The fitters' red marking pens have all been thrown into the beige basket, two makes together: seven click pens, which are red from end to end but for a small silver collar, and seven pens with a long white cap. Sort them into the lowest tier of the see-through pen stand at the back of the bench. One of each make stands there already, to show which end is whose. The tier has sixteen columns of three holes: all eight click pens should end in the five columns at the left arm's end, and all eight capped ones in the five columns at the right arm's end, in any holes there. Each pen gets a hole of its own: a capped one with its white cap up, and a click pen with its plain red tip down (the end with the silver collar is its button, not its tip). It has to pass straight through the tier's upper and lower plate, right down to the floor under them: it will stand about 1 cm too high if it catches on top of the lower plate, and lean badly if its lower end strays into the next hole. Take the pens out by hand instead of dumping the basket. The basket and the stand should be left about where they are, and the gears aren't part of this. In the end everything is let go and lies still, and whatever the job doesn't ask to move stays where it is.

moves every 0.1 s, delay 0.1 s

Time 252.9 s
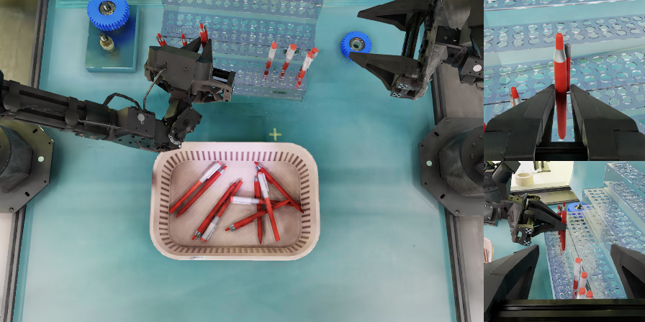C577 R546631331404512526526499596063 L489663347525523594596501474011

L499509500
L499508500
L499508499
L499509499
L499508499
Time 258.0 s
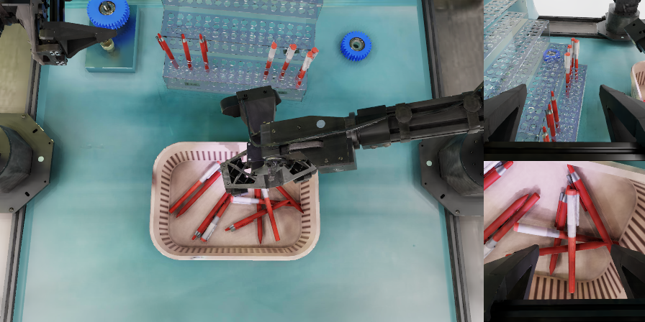C577 R517677283503600494598499522063 L458631340599514510510502400062

R501495500 L501500502497500498500
R500494501 L501501502497500498500
R499495501 L501501502497500498500
R500497500 L501501502
hold
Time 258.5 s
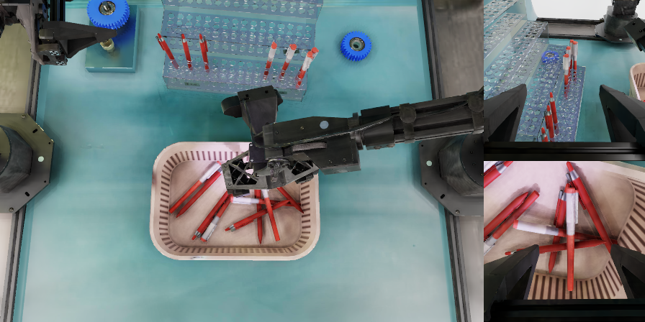C577 R517676283502600495597499523063 L458631340599513509509500400062

hold
hold
hold
hold
R500506502498500499461
R501512503496500497461
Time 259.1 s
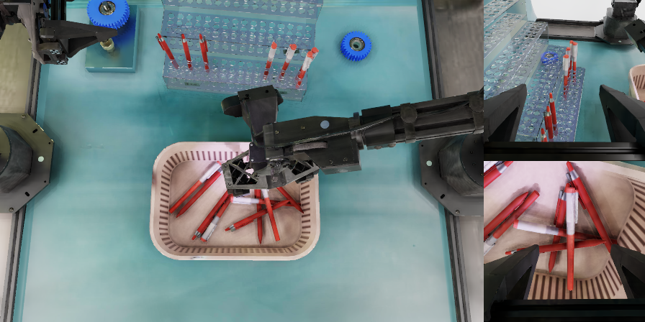C577 R517676283502600495597500523057 L458631340599512509509499400062

R501520502491500496474
R502528502486501495492
R502532502483502496500
R502533500482503497500
R502531499485503497500
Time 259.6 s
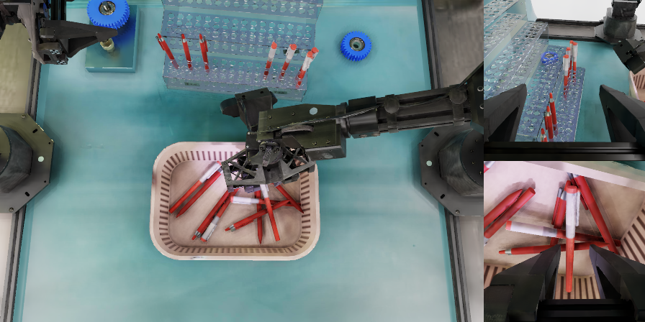C577 R518683282505597478597500524025 L458631340599512509509499400062

R502529498490503497500
R503526494494501498500
R503524492497500499500
R503519493
R502515496
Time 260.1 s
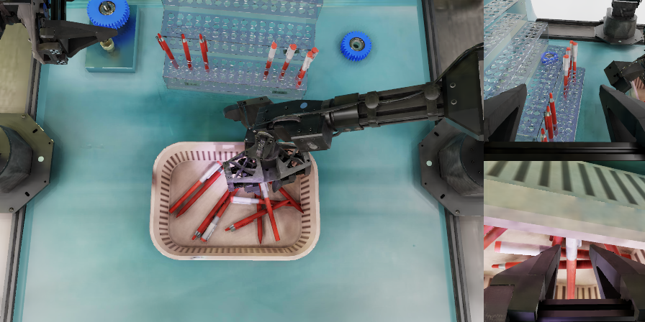C577 R518692280506594468598502522025 L458631340599512509509499400062

R501508497
R499502498499500500500
R500501498
R499502498
R499501499
hold
R500502499
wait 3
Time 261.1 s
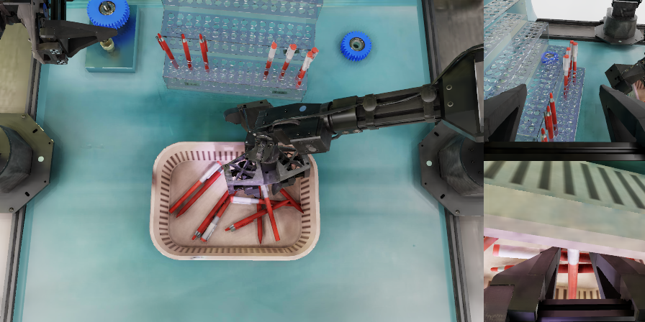C577 R518693279505594467598502522025 L458631340599512509509499400062

hold
hold
hold
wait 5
R500500500500500500476
R500500500500499500476
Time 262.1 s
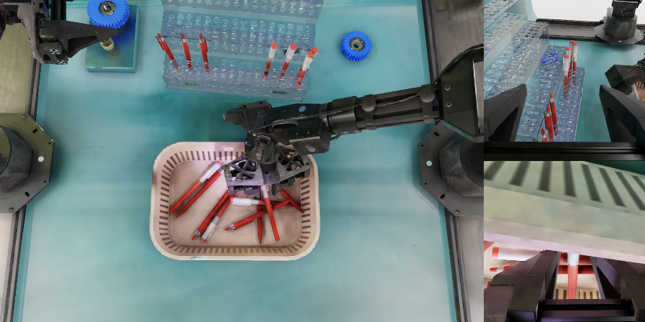C577 R518694279505594467598502522019 L458631340599512509509499400062

R500500500500500500488
R499499501500500500490
R499499500500500500490
R500500500500500500490
R500496501
R500493501
R499476503
R497460505
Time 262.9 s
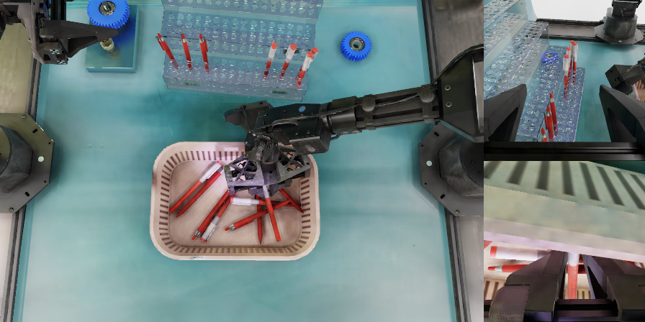C577 R519693279507594466597501523011 L458631340599512509509499400062

R496439509505501503490
R496427512509500504490
R498428526524501507490
R501435538537501510490
R502444545546502512490
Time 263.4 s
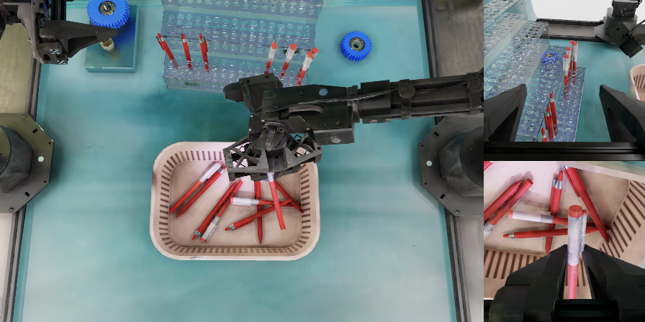C577 R519671285505599484598499521011 L458631340599512509509499400062

R502449549550502513490
R502457551551503513490
R504464552551503512490
R505469552552502512490
R505471553552500512490
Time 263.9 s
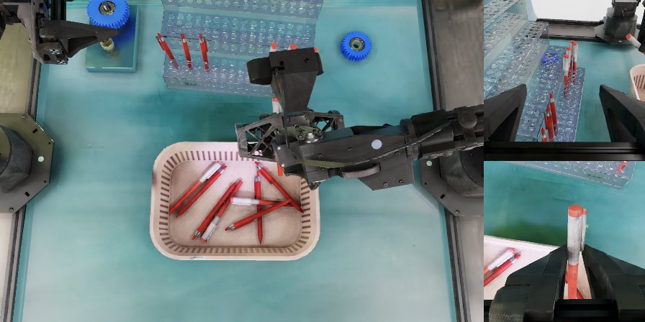C577 R520654306490584554599502515011 L458631340599512509509499400062

R505478551551496510490
R505484551551493507490
R502497546542491505490
R499508541533491502490
R498516534519494500490
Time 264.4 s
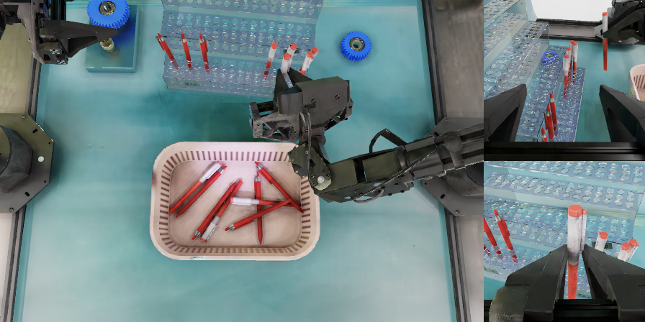C577 R522648326477529593597503523011 L458631340599512509509499400062

R498520528509498499490
R498516517504499499490
R499511510
R500505506
R501503505
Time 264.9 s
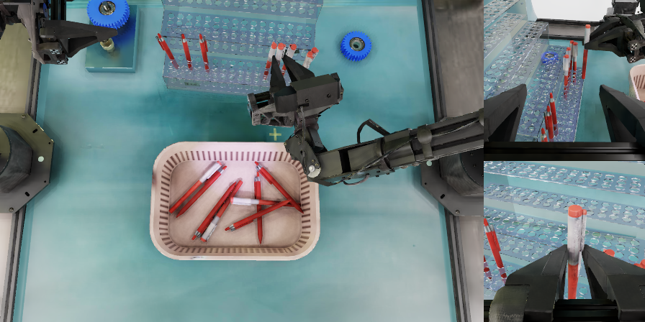C577 R521654334473518595596500527011 L458631340599512509509499400062

R502501504
R502500504
R502500504
R502501504
R502501504
R501500502
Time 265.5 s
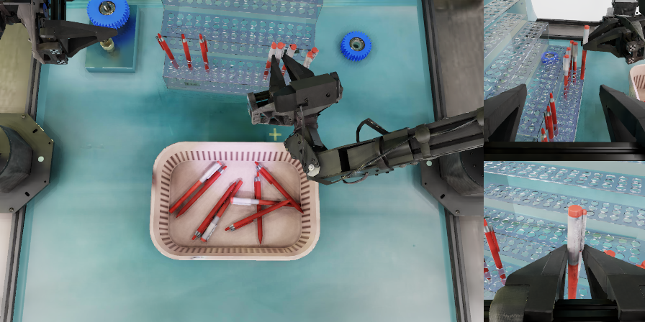C577 R521655334473518595596500527011 L458631340599512509509499400062

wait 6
R501501502
R502501505
R502501507
R502501508
R502501507
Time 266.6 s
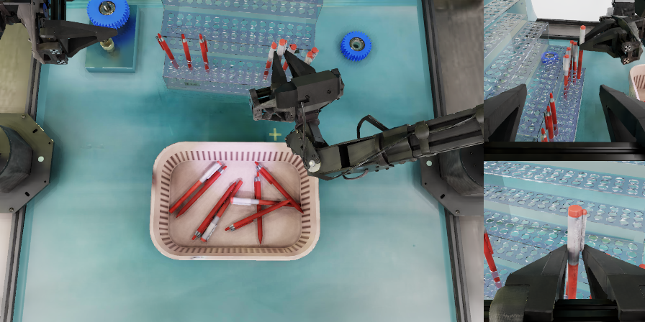C577 R522655337474517595596499527011 L458631340599512509509499400062

R501501506
R501502505
R501502506
R501501504
R501503503
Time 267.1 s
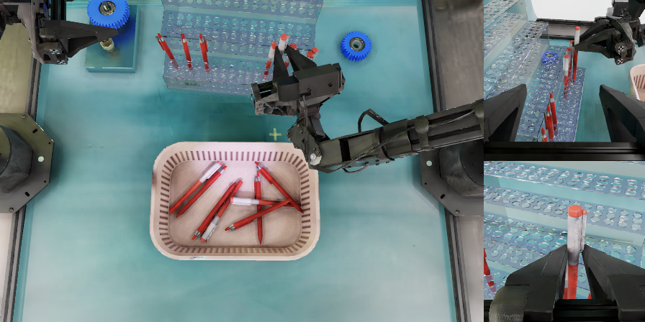C577 R522656339474517595596499527011 L458631340599512509509499400062

R501504503
R500503502
R500502501
hold
hold
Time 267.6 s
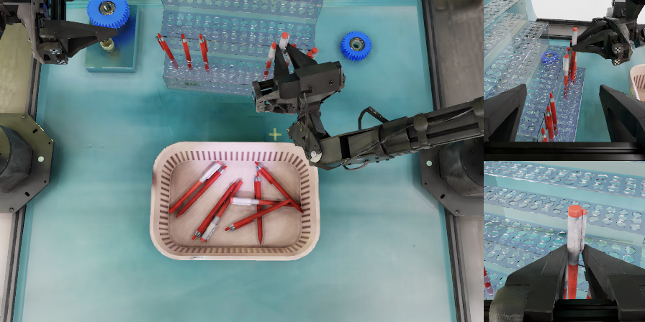C577 R523657340474517595596500527011 L458631340599512509509499400062

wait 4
R500502500
R500505500
R500507499
R500508500
R500508500
R500508499
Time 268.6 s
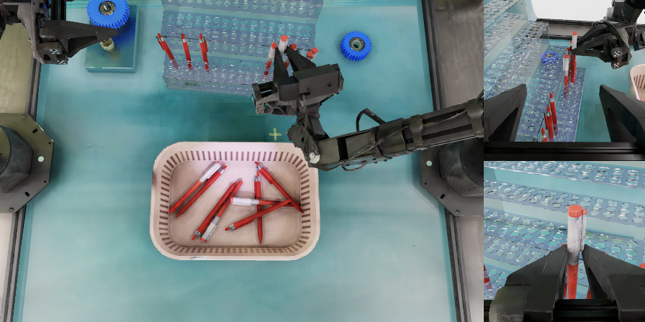C577 R523660340474517595596500527011 L458631340599512509509499400062

R500507499
R500507500
R500507499
R501506499
R501506500
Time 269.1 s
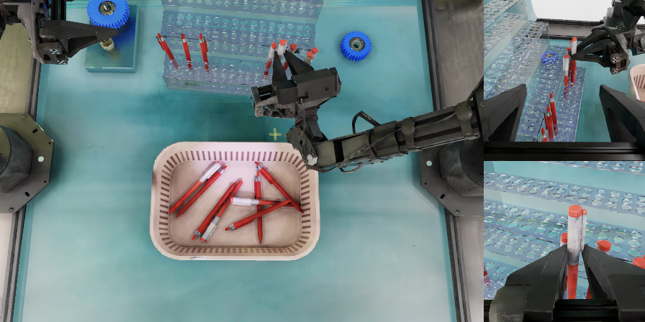C577 R523663340474517595596500527011 L458631340599512509509499400062

R500508499
R500507499
R500506499
R501506499
R501506499
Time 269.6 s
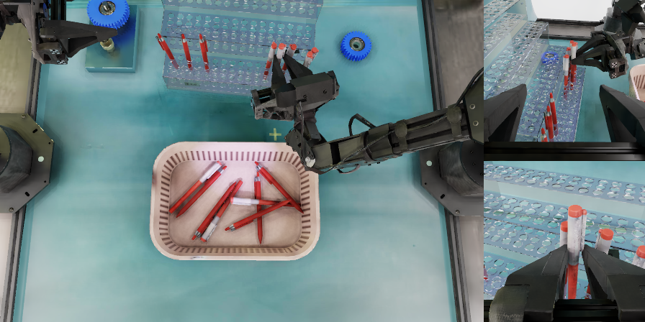C577 R523666340474517595596500527011 L458631340599512509509499400062

R501506500
R501507500
R500506499
R501506501499500500490
R501506502498500501490
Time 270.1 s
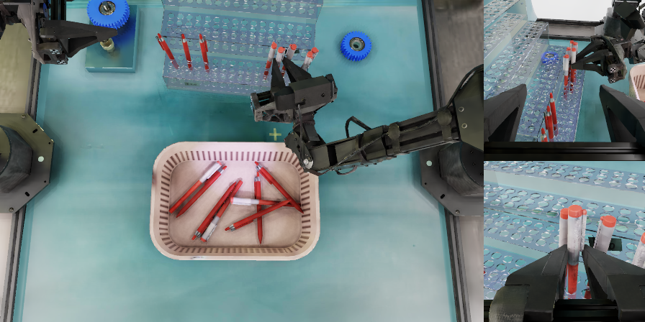C577 R523669340474517595596500527011 L458631340599512509509499400062

R500506502497500501490
R501504502
hold
hold
hold
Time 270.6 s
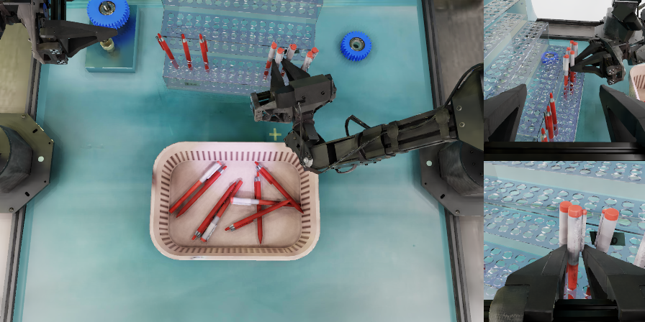C577 R523671341473520594596501527011 L458631340599512509509499400062

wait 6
R500500500500500500514 L503502495505500501500
R500500500501500500505 L506505491510500501500
R501497496499500499500 L514510479523501503500
R502495492497500498500 L520516470532502505500
R504488482491499497500 L524519464536504508500
R505480473487498498500 L523520464535505510500
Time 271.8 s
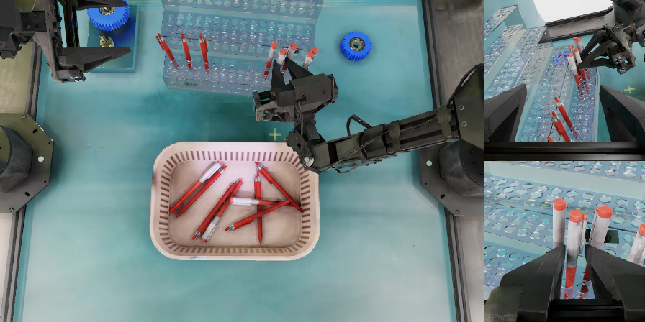C577 R524672341475522594597500526016 L462633335598513512508526404062

R505472474483492500500 L523521465535507512500
R507469481481487501500 L522521465534508514500
R509465490482482503540 L523523464535510516500
R510463495483480505540 L524524463536513519500
R512462498486477507535 L527522461538516521500
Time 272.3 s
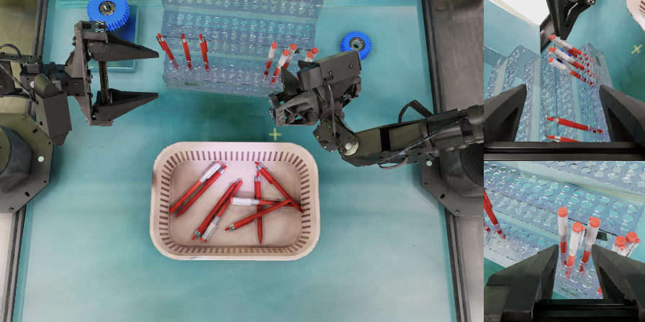C577 R528659333461545580591506540038 L474644317596527510484579441062

R513462497489475508516 L530518460539519522500
R514464497495472509506 L531519457539523525500
R515466496498471509500 L531517460537523525500
R509479496500480506500 L522510472525517517500
R509478496504482508500 L521511470521520519500
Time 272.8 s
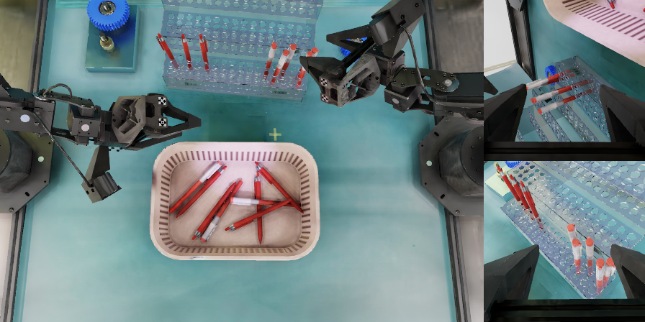C577 R535644333431547555569520570063 L485655300583556506444583507062

R510476494508478510500 L526514466524525524500
R514474496513476511500 L530518456524534528500
R516477498516478511500 L531516452521538528500
R515484496518480511500 L531517454515542526500
R514487496518482512500 L530517453511545524500
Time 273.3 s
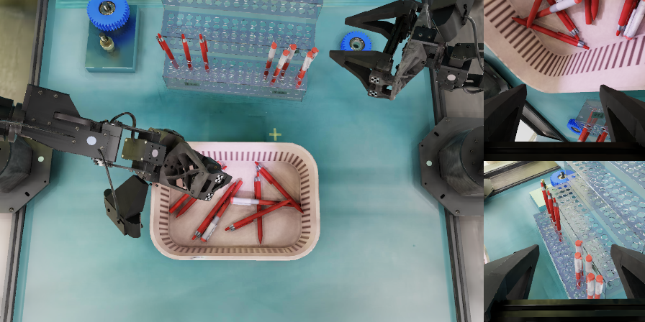C577 R542634332412529537541512590063 L496664284555583498437544564062

R510491497513488511500 L522524459504536517500
R507493498509492508500 L513531464501526511500
R501495497504495505500 L506526476499513505500
R498497498501497503500 L502518484500505500500
R497499499 L503505493
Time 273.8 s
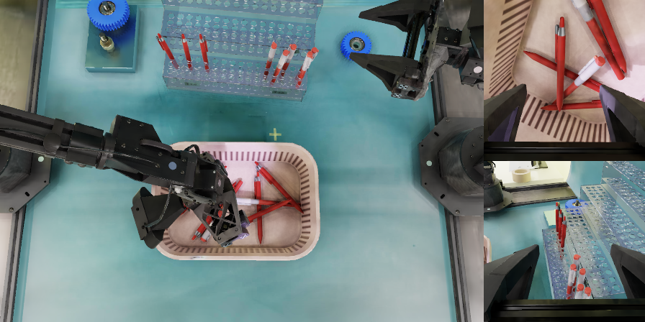C577 R547632331405513527527498596063 L502679270530594484462527589062

R497500500 L501499497
R497500501 L499497500
R497499501 L499496501
R498499501 L498497501
R498498501 L498497501
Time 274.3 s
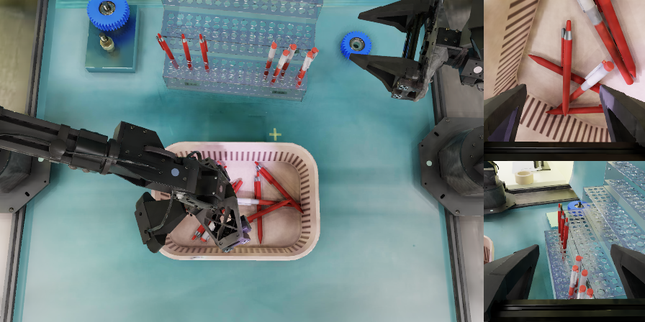C577 R547632331404512526526499596063 L503680268532594484463527589062

R499498501 L499496500
R499498501 L500495500
R499497501 L500495499
R499498500 L500496500
L500497500
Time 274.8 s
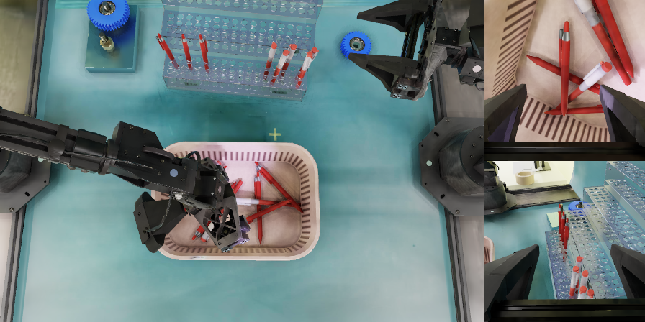C577 R546632331404512526526500597063 L503680268532594485463527589062

L500498500
hold
hold
hold
L501508500500500501462
L501517500500501502462
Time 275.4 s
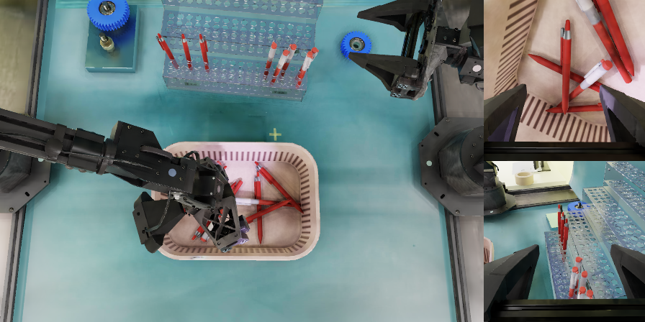C577 R546631331404512526526499596063 L503679268532593485464527589062

L505529500499500501474
L509538501499501499493
L512536499499501498500
L515529498499500497500
L513526498
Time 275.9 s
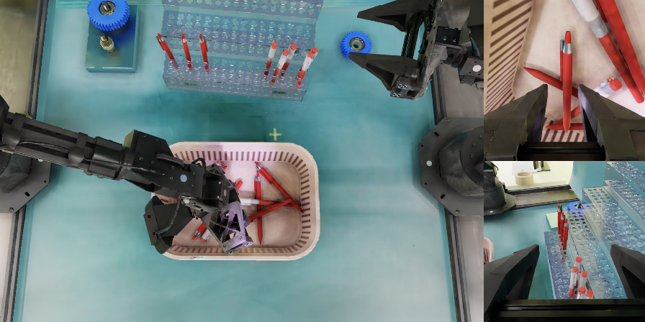C577 R546631331404512526526499596063 L506689267534592483466529589025

L511522497
L509516498
L508511499
L505505499
L502502499
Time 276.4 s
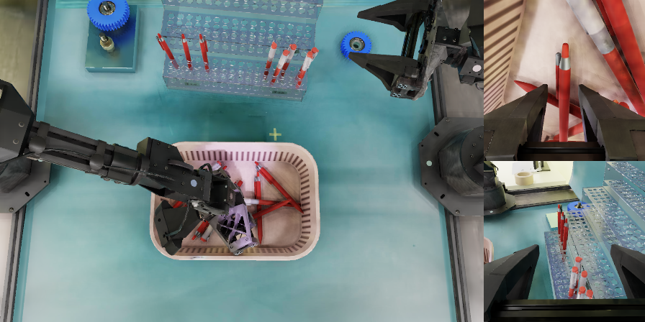C577 R546631331404512526526499596063 L508695266536592483465530589025

L501503500
L501503500
L501502499
L501502499
L501502500
L501503499
L501503500
L500502500
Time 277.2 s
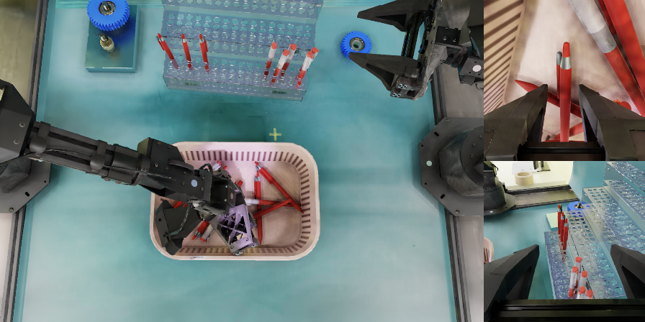C577 R546631331404512526526499596063 L509695266536592483465530589025

L500502500
L500502500
L500502500
hold
L499502501
hold
hold
L499502500
hold
L499502501
hold
L499502501
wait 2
L499502500501501501475
L499502500500500501475
L500501500500500500488
L500500500500500500490
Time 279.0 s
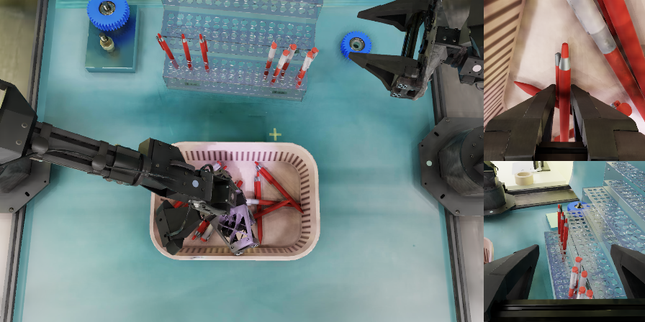C577 R546631331404512526526499596063 L509696266535592483466530589011

L500500500500500500490
L499500501500500500490
L500496501
L499493501
L497477501
L496462502
L498440503499498498490
L501426504497496497490
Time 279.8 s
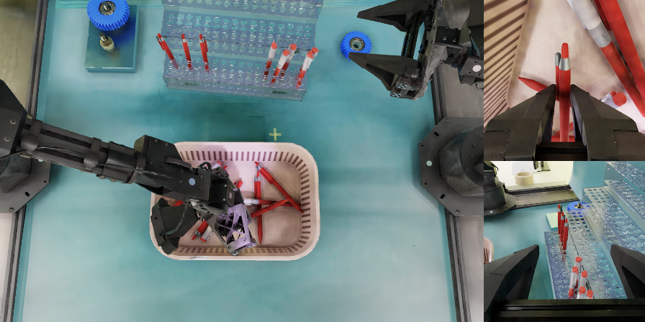C577 R546631331404512526526499596063 L507691267533593483466529589011

L499435514489481493490
L496449525481467489490
L492466537475456487490
L489475542472451486490
L487479543470449485490
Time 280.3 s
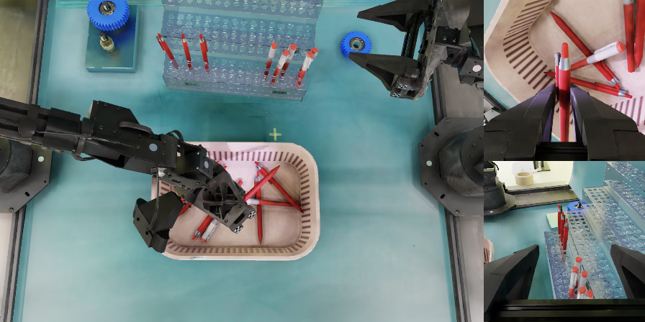C577 R546631331404512526526499596063 L505670273551584479440552561011

L486480543469449484490
L486480544469449483490
L485480546469449482490
L484481547469450480490
L483481548469450479490
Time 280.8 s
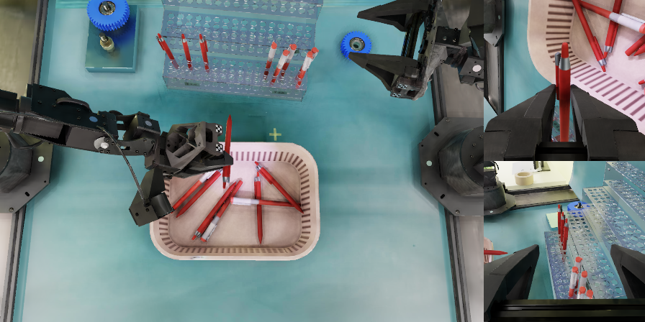C577 R546631331404512526526499596063 L500662290580560495440577478011

L483481550470451477490
L482482549471452475490
L480482547472453473490
L479483546474454472490
L479482547477454469490
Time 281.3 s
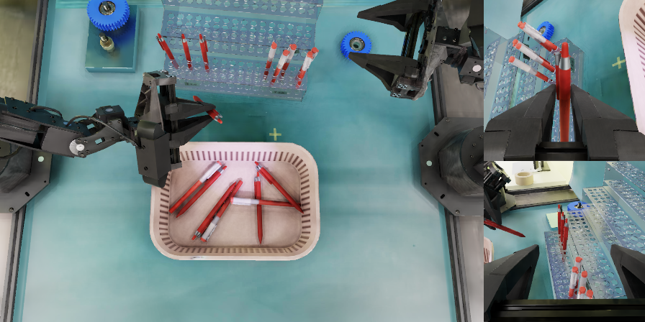C577 R546631331404512526526499596063 L493653311586536537508561421011

L478484547479454469490
L479485546483454467490
L482482545486454466490
L488491540492462472490
L493501536496471478490
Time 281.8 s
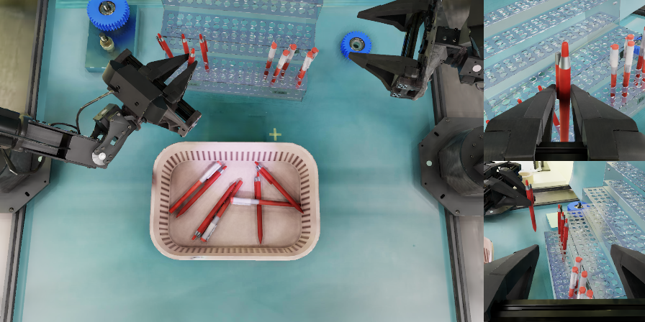C577 R546631331404512526526499596063 L485647330560519578576518437011

L499511529499483488490
L502515525501492495490
L504511516501497498490
L504505510
L503500505
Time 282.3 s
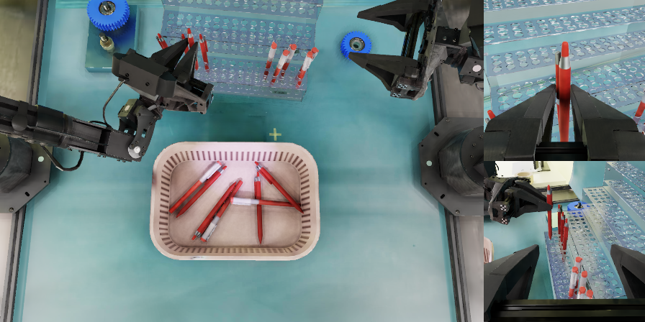C577 R546631331404512526526499596063 L485652340541514590591500458011

L502498504
L501497504
L501496504
L500497504
L501496503
L501498502
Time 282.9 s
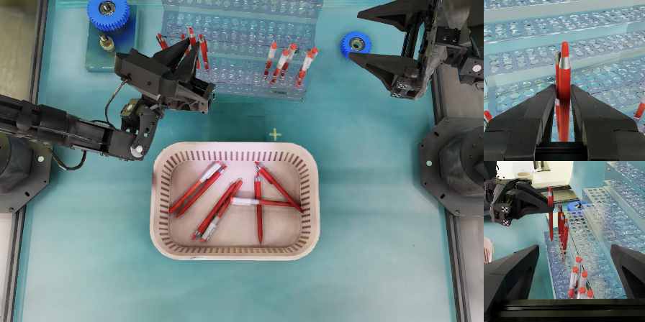C577 R546631331404512526526499596063 L485653341542513590591500458011

L500498502
hold
hold
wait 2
L499501502
L499502504
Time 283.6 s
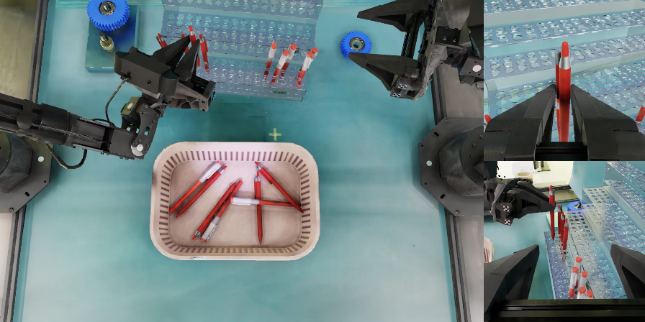C577 R546631331404512526526499596063 L485652341541512590591500458011

L498505506
L497508506
L497507504
L496509503
L496511503
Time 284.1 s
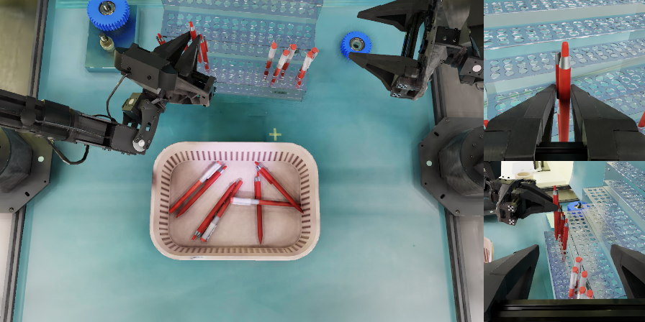C577 R546631331404512526526499596063 L485653343541511590591498459011

L495511503
L496512502
L496512501
L496512501
L495509501
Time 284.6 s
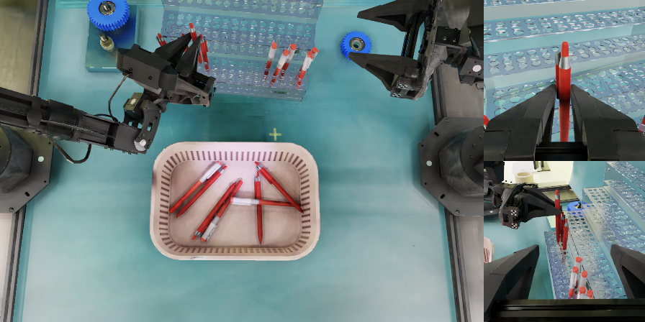C577 R546631331404512526526499596063 L485655344542511590591498458011

L495507501
L495506500
L496505500
L496505500
L497504500
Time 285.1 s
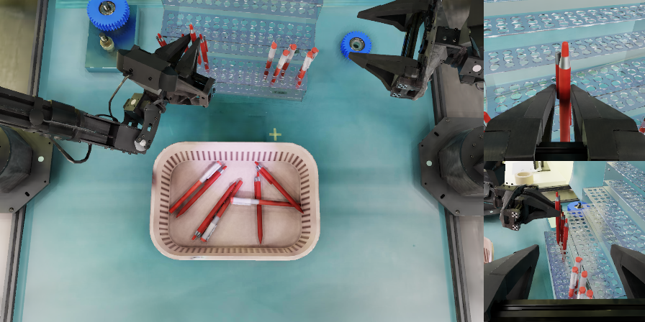C577 R546631331404512526526499596063 L485657345542511590591499458011

L498503500
hold
L499504500
L499506500
L499508500500500501490
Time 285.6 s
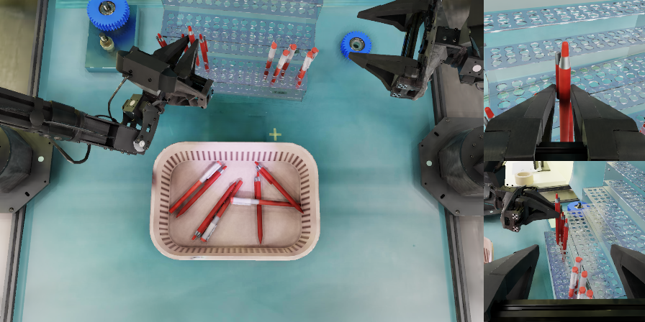C577 R546631331404512526526499596063 L484658345541512590591500458011

L500506500
L500505500
L500506500
L500506500
L500507500
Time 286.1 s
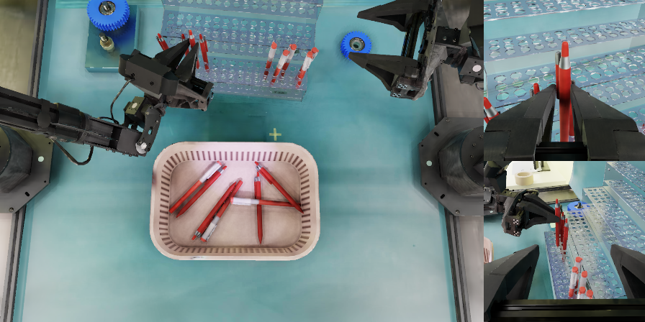C577 R546631331404512526526499596063 L484661344541513590591500458011

L500507500
L499507500
L499506501
L499507500
L500506500
